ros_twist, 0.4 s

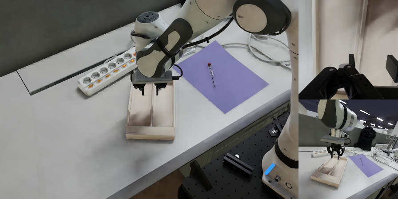R 505 187 91, -1 0 -100, 54 84 -1, 50. Camera -228 680 1115, 53 -35 -77, -56 -83 0

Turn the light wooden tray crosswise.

twist: {linear: {x: -0.047, y: 0.018, z: -0.010}, angular: {x: 0.00, y: 0.01, z: -0.05}}
gripper: {position: 0.050}
